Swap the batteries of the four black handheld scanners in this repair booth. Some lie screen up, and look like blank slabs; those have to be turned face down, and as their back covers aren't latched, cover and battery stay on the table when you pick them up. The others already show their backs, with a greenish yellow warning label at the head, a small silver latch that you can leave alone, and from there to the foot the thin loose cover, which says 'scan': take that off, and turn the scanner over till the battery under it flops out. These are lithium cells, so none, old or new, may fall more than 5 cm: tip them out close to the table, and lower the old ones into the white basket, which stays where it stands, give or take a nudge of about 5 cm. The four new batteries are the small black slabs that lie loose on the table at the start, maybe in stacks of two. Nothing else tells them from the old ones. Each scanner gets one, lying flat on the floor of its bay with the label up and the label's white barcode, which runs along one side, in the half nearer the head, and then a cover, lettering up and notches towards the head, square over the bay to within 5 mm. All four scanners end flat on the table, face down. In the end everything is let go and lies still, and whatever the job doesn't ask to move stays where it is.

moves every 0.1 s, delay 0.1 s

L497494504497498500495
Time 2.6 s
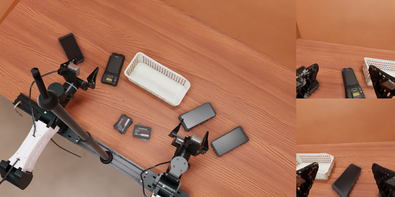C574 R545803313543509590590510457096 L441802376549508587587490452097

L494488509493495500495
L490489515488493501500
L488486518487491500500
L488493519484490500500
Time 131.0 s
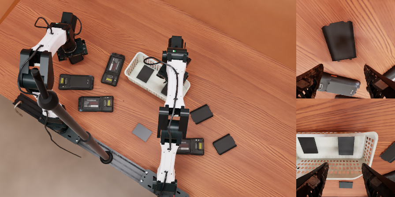C574 R525823363499600500585500447059 L419838398500600504596499529078

L497507514499485499500
L498507512500488499500
L499508508499492499500
L500509504498495500500
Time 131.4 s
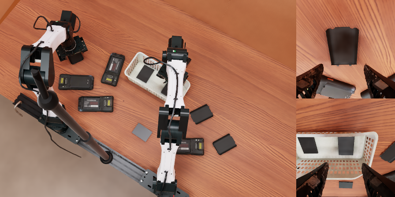C574 R525823363499600500585500447059 L418840400500600502591499542078

L500510501498496500500
L500511500498497500500
L500512497497498500500
L499512494496498500500
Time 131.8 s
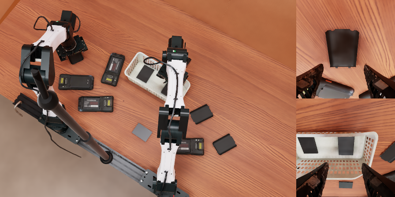C574 R525823363499600500585500447059 L418841401500600503590499544078

L499514494495498500500
L500515495496498500500
L500514496496498500500
L499512495496498500500
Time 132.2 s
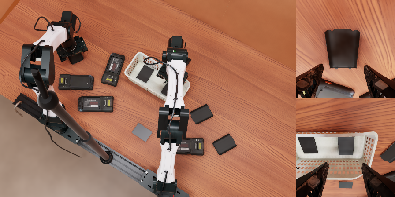C574 R525823363499600500585500447059 L418842401500600503590499544078

L499510495496498500500
L499510495496498500500
L499510495496498500500
L500510495496498500500
L500508496497499500500
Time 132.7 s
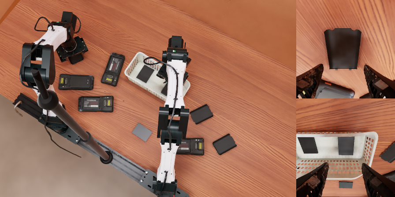C574 R525823363499600500585500447059 L418844400500600501590500544078

L500504497
hold
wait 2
L500504500
L500507500
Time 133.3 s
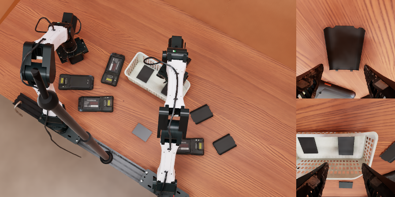C574 R525823363499600500585500447059 L418845400500600499589501545078

L500508500
L500506499
L500505500
L500505500
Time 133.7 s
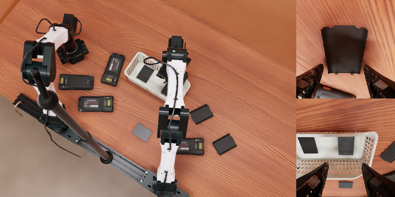C574 R525823363499600500585500447059 L418848399500600499589501545078

L500504500
L500502500
hold
hold
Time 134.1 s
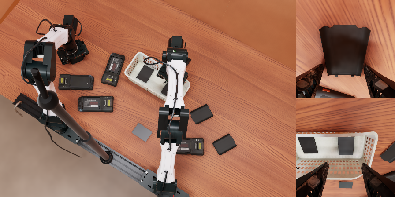C574 R525823363499600500585500447059 L418849399500600499589501545078

hold
L500500501501500500474
L500500501501500500474
L500500500500500500488
L500500500500500500493
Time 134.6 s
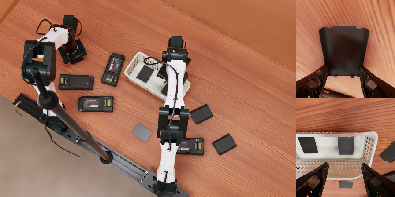C574 R525823363499600500585500447059 L418849400500600499589500545059

L500500500500500500493
L500500500500500500493
R498488500507503503521 L501479507505500499504
R497476500514507505521 L503458515509499498500
R494477497516511510510 L506445514511499497490
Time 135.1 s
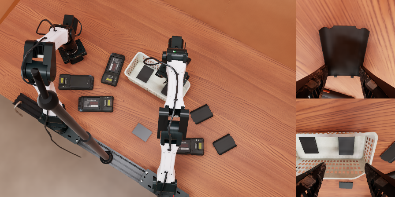C574 R524822364499600504584503446074 L418848399500600499589501545059

R493486495515514514500 L509436517514498495490
R492501492511515517500 L511437512514497494504
R490509490508515519500 L512441507512497493500
R487508490509514520500 L514443505511497493500
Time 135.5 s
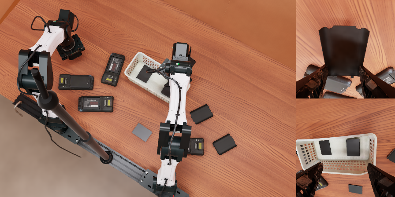C574 R524814364492596526576522439079 L419834399503600505588495547059

R487504491510514521500 L515443505511497492500
R487502491510513521500 L516443503512497491500
R487502491510512522500 L518442501512497490500
R487503491510511523500 L522450494512497488500
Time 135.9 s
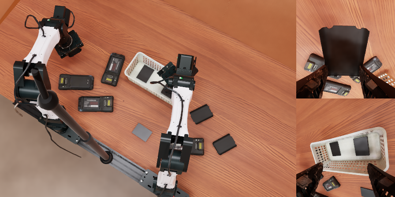C574 R522813363482588543562544435079 L421820397510599511585486551059

R486504490509510524500 L525458488511497486500
R486503489509508525500 L530470483511496482500
R485503489509507525500 L534483479510496479500
R485502488509505525500 L538490479510497477500
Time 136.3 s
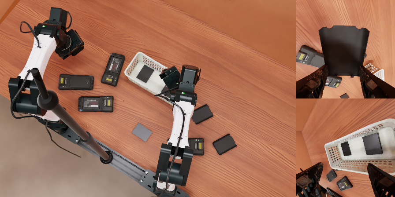C574 R521811362472575560545566440079 L428810394522595523579469552059

R484502487509504526500 L539491478509498475500
R484503487509502527500 L540491478508500474500
R484503486508500527500 L540491477507501474500
R483506485507497527500 L541491476505504473490
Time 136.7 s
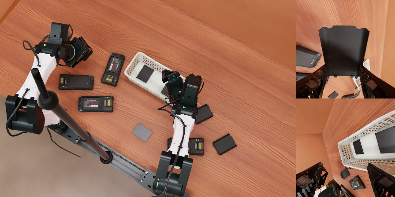C574 R519809361462555575527583452079 L438810389543583535568445549059

R483506484506495527500 L540490474504505473490
R482510483504492527500 L540490474503507473504
R482513482503489527500 L540490472502509473500
R481514482502486527500 L540490472501512474490
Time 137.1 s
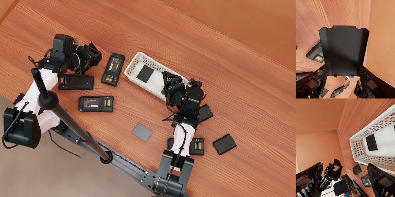C574 R516805360451531581509595469079 L450810383564566539552425541059

R481517480500483526500 L539491470500514475490
R480514478498480524500 L538493470498516476504
R480513477497477521500 L536496469495517478500
R481508480497475517500 L535497469494519480490
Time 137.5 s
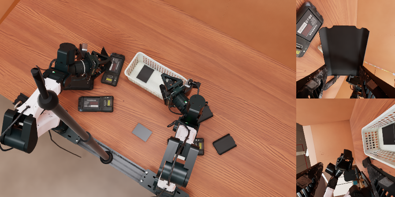C574 R513802358436509576495599485079 L461809377583545533536412532059

R483506483496473513500 L535498469494520481490
R485507488494477510500 L533497469494522482504
R487507494494483507500 L532498468493523484500
R488510496493488505500 L531497469493524486490
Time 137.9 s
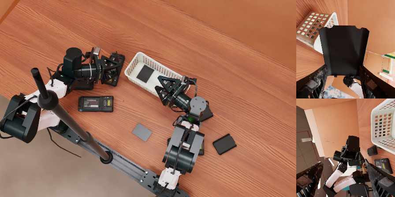C574 R509800355421499561489599488079 L473809371595526516522406526059

R489511499493491503500 L530496470494525487490
R488510501495492502500 L530493472495526488504
R487510502497493501500 L530492474496527490500
R487514499496494502500 L528488477497525491490
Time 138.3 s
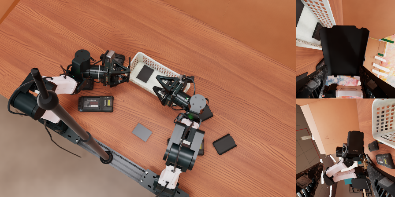C574 R507800355417499556487598484079 L483809364599512492514404524059

R488519497494494502500 L526482481499523491490
R490519496493495502500 L521482483499520494504
R492517496494496502500 L518484485499518495500
R494514497496496501500 L515484488501515495490
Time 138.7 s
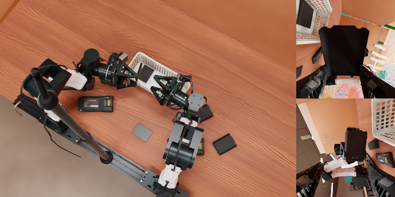C574 R505801355416499554487597481079 L490807359596504471512404524059

R494514497497497501500 L514486489501513496490
R494514497497497501500 L512487491502512497504
R494514497497497501500 L511486492503511497500
R495512497496497501500 L511487493503510497490
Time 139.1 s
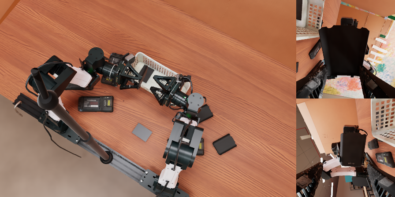C574 R504802355415499553487597480079 L493805356592502460512404524059

R497507497498498501500 L511488493503509496490
R498504497 L508492493502508497490
R499503498 L506495492500507499504
R499502498 L504496492500506500500
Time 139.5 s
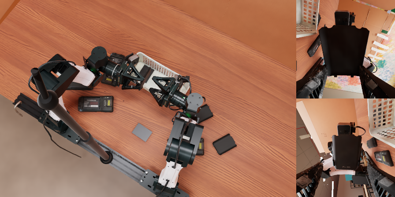C574 R503804354414499552487597479079 L495804354589500454512403523059

R500502499 L504495494501505499490
L504494497502504498490
L505493498503503497490
L505493498503502497504
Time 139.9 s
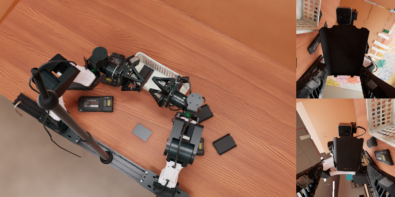C574 R503805354414499551486597478079 L495805352588501452514404525059

L505493498503502498500
L504493498502502498490
L504493500503502498490
L503493501503501498490
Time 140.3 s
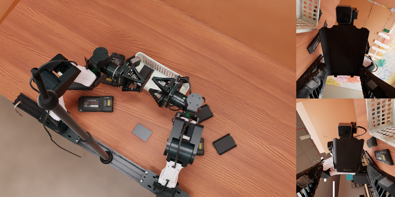C574 R503805354414499551486596478079 L495805352587500451514404524059

L501496500502501499504
L500497499
L500497499502500498490
L500497500
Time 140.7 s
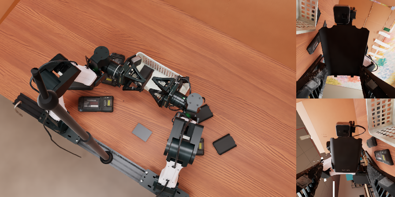C574 R503805354414499551486596478079 L496804352587500450514404523059

L500498500
L500500500499500501504
hold
L500498500500500500490
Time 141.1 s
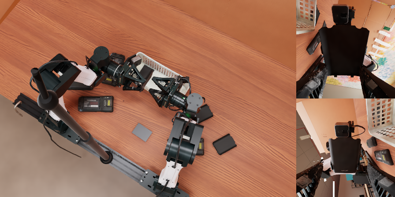C574 R503805354414499551486596478079 L496804352586500450513403522059

R497496505502500499500 L500497500
R495492511504500498500 L500498500501500499504
R493491513504500498500
R494490514505500498500 L500499500500500500490
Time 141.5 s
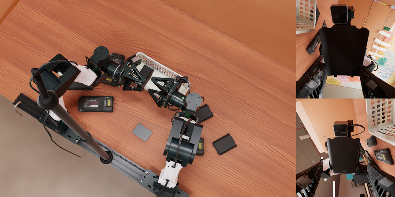C574 R502805354413500550486596477079 L496803352586500450513403522059

R497491513505502498500
R497495511503502499500
R498498509502502499500 L500500500500500500504
R497500507501502499500
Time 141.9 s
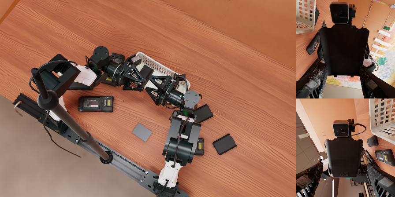C574 R500804355413500549487597478079 L496803352586500450513403522059

R499499507 L500501500499500500490
R500498507502502499500
R501497506502502499500
R501497506502502499500 L500503500499500501504
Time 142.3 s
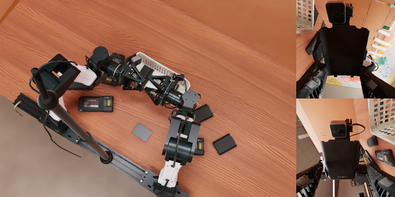C574 R499805356413500549487596477079 L496802352586500450512403521059

R501497506502502499500 L500503500
R501497506502502499500 L500503500500500501490
R501497505 L500503500
R501497504
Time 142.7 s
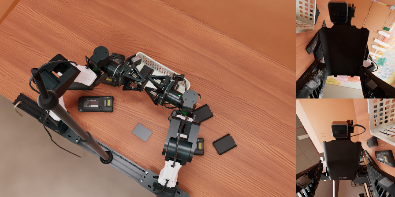C574 R499805356413500550487596477079 L496803352586500450514404523059

R501496503 L500499500501500499504
R500497502
R500498501 L500500500500500500490
hold
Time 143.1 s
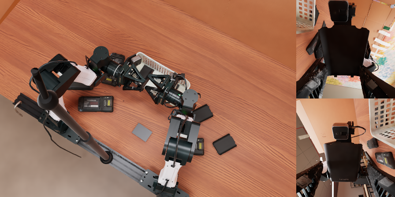C574 R499805357414500551487597478079 L496803352586500450512403522059

hold
L500501500500500500504
hold
R500499500500500500473 L500501500499500500490
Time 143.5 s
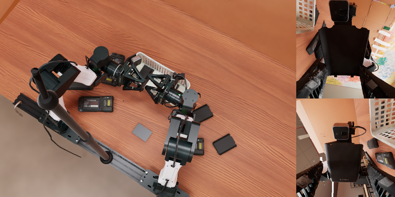C574 R499805357414500551487597479079 L496803352586500450513403522059

R500499500500500500473
R500499500500500500487
R499501498499500500494 L500500500500500500504
R499501498499500500494
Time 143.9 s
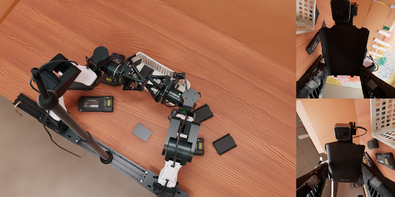C574 R499804358414500551487597479059 L496803352586500450513403522059

R499501498500500500494 L500500500500500500490
R499501498500500500504
hold
L500500500500500500504
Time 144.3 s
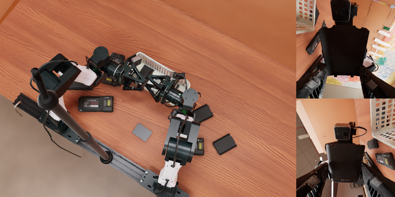C574 R499804358414500551487597479059 L496803352586500450513403522059

R499501498500500500490
R499501498500500500504 L500500500500500500490
hold
hold
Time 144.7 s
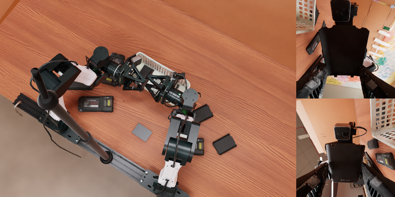C574 R499804358414500551487597479059 L496803352586500450513403522059

L500500500500500500504
hold
L500500501500499500490
hold
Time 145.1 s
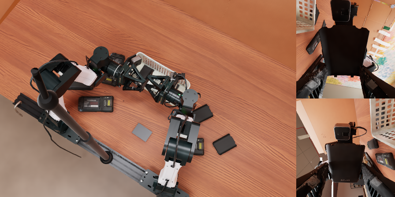C574 R499804357414500552487597479059 L496803352586500449513403522059

L500499501500499500522
L500500501500499500523
L500500501500499500514
R502498502
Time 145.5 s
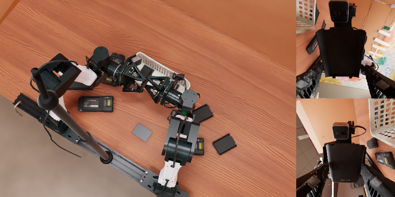C574 R499805357414500551487597478059 L496803352586500449513403522081

R502498502
R502498502
R502498502 L493496503501500500500
R502498502 L487492506502500499500
R507494499 L482490507504500497500
R512491496502500500500 L478491507505501497500
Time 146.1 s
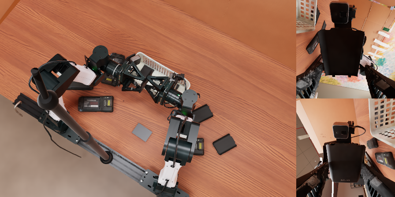C574 R499805357414500551487597478059 L495802353587500451513403523081

R513492490500505500500 L481500504504497499513
R514493485498511500500 L484505501504491499513
R514502479493516500500 L486509501506485499507
R517511480490521500500 L487512506506479501500
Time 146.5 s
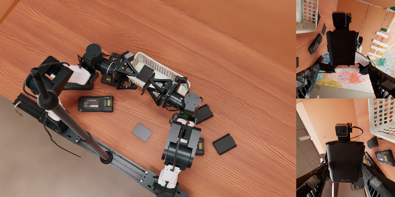C574 R501804353416501555486596477059 L490802355589500455511403521094

R521516482488523498500 L488513512508475502500
R522517483487524497500 L488514515509474503500
R523516482488524494500 L489516518510474506500
R523517482488524492500 L489517520511474508500
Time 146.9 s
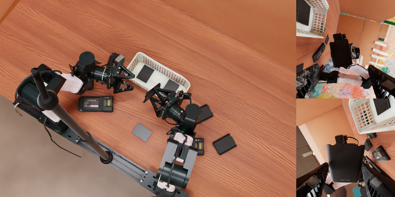C574 R505809345429511569479591464059 L486806356597505476510402519094

R524519481486523491500 L491516524514475509500
R525520481486522490500 L493516527515476511500
R527513485487520488500 L492518525514477513500
R528507488487519486500 L490518522515479515500
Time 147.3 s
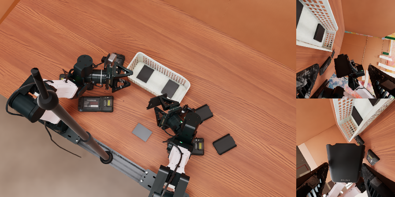C574 R511814337446530578476584451059 L483811363599517501517402514094

R528507487487517485500 L487519517516482517500
R530505488487515484500 L485519515517484519500
R530507487486514484500 L483518511517486520500
R529509485484512484500 L481517509517487520500
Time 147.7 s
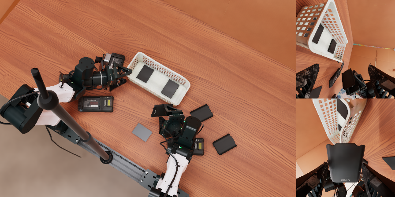C574 R516819330461552576476574437059 L480816366592534521533406507094

R528511485483510484500 L479515508518489521500
R528513484481508484500 L478515507518490522500
R528514483480506484500 L480510510518492522500
R528515482479505484500 L483503513519493521500
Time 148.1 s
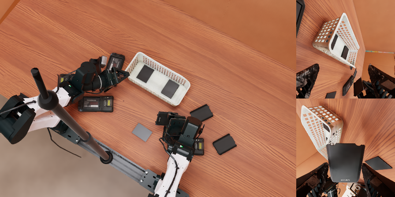C574 R521824322473572564478560423059 L474821367581548534552415499094

R527515480479503484500 L486505515518494522500
R527515479478501484500 L489504517518496523500
R526515479478499484500 L488506517518497524500
R526515479478498484500 L487508517517497524500
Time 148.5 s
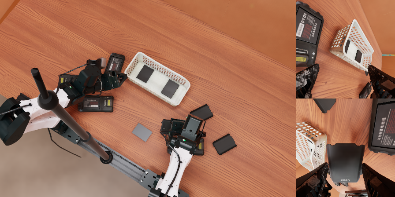C574 R526830314483588543484541410059 L470825368566560544570430491094

R524514479478497485500 L487508516516498524500
R523513479478496486500 L488508515516499525500
R521511481480495488500 L488508514516500525500
R519510483482494489500 L487507514516500525500
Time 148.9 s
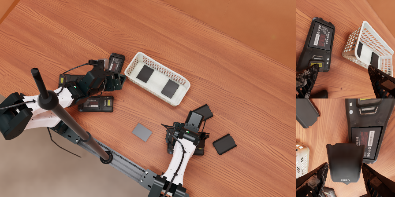C574 R531835307491598520490519402059 L466830370551568553585450483094

R515508487486494490500 L486507513515500525500
R513507490488495492500 L487507513515501525500
R507510488490497495500 L488506512514501524500
R503514486492498497500 L489504512513501522500
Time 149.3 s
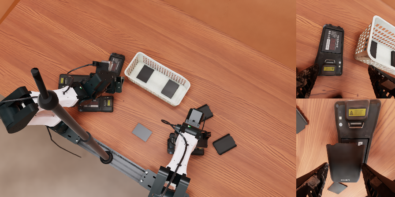C574 R535838303497600507496507400059 L463834372535571561594475476094

R501512487494499498500 L493499510510500515500
R499513487494500498500 L493501508508500512500
R500513489495500499500 L494503506506500511500
R500512490495500499500 L495503505505500509500
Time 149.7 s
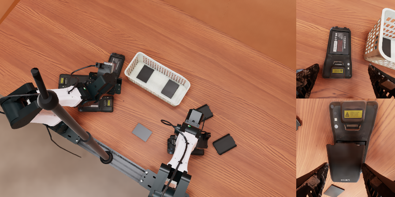C574 R535840302498600504498504400059 L460836374524571566596491474094

R500511490495500499500 L495504503503500506500
R500509490495500499500 L496504502502500504500
R500509490495500499500 L495508500501500505500
R500510490495500499500 L492511498501500505500
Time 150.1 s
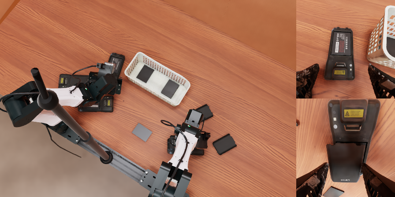C574 R535842302498600504498504400059 L459837374522570568596495474094

R500509490496501499500 L492511498500501505500
R500508490496501499500 L491512497500501505500
R500507490496500499500 L492513497500500505500
R500506491496501499500 L491512497499500505500
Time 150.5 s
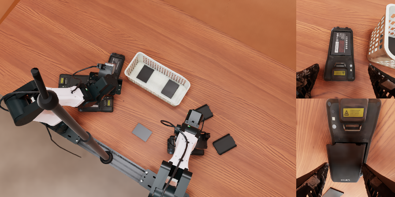C574 R535843302498600503498503400059 L460838375522570568596496473094

R500506491496501499500 L491510497499500505500
R501505493496501499500 L492507498500500504500
R501504495497500499500 L492507498500500504500
R500502497 L492507498500500504500
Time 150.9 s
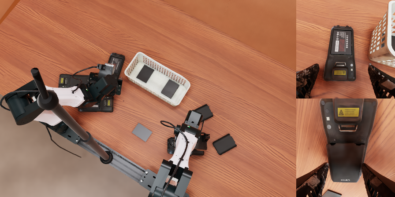C574 R535844300499600501498501400059 L459839374521570568596497473094

L494506499500500504500
L496503500
L498501500
hold
